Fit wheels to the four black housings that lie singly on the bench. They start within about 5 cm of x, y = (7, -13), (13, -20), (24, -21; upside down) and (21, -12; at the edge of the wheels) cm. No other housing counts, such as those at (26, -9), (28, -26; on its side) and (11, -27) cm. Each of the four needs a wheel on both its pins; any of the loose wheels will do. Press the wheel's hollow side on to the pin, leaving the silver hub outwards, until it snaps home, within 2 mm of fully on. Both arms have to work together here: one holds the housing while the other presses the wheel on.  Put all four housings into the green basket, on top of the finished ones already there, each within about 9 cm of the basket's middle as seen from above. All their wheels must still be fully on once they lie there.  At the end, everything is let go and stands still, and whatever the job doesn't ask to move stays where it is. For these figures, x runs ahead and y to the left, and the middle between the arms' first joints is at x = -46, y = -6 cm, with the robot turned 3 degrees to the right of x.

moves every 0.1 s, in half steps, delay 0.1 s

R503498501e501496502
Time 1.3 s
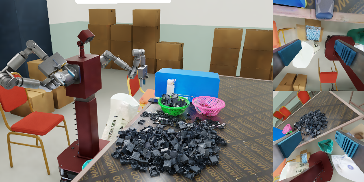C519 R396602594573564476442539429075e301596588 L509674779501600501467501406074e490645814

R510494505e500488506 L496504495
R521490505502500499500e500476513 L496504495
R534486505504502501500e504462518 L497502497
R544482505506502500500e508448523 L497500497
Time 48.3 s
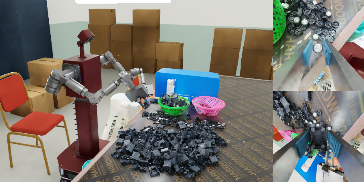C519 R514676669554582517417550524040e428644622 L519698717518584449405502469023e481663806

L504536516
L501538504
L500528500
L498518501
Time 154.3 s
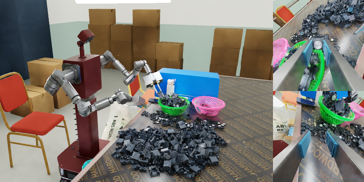C519 R509684681558561554577479440033e416655603 L543661699545560433411529465023e484657791

R500536559506538521500 L533500526498456507490
R499558573511554530500 L554500544490430508490
R494560585511552526500 L560498549488420502490
R498554554506534517500 L558500549482422498490
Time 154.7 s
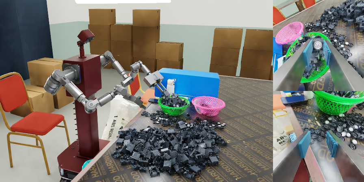C519 R510693695563569537554496416033e420657618 L553661707568559456435521427023e480660783

R496544531503516508500 L557496547476424492490
R498530511501508502500 L556500548474428486490e481506466
R499518504 L553498547472434482490e493494475
R501508502 L539496533480454486490
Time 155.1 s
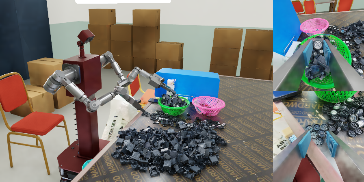C519 R509700698563571533547498412033e419660626 L566661718588546489485506401023e475662774

L524496519488472490490
L510500511494486494490
L503500501e509494507
Le512494509
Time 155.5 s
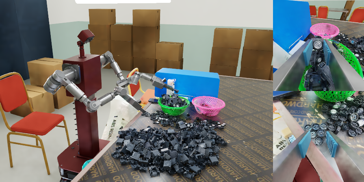C519 R509700698563571533547498412033e419661627 L568661720591541498497500400023e474662771

hold
hold
hold
R499504498 L500506500
R499506498 L500512500
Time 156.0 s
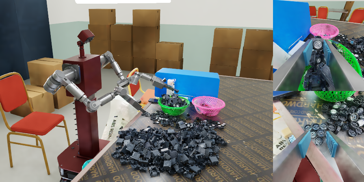C519 R509700698563570533547499412033e419661627 L569661720591541498498500400023e475662773

R499510498 L501526502
R499516498 L500538500e506506523
R499518498 L498540501e509504524
R499520498 L501538502
